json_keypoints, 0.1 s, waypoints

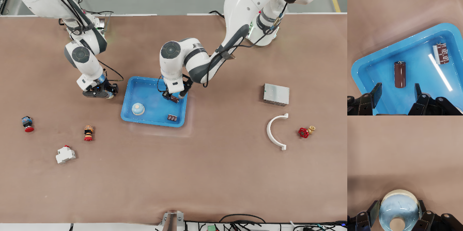R 373 -350 12, 0 0 -100, -4 -100 0, 65. L 408 4 95, 0 0 -100, 87 -49 0, 56. Camera 865 29 1044, -33 -2 -94, -1 100 -1
{"right": {"points": [373.2, -350.0, 132.2, 374.9, -307.2, 12.2, 371.9, -392.6, 12.1]}, "left": {"points": [408.2, 4.4, 214.5, 441.2, -14.3, 94.5, 374.9, 22.8, 94.5]}}

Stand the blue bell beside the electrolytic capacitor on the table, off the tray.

{"right": {"points": [373.0, -349.6, 132.2, 374.0, -326.7, 12.2, 372.3, -372.1, 12.1]}, "left": {"points": [409.5, 4.3, 167.7, 442.2, -13.6, 47.5, 376.1, 23.6, 47.9]}}
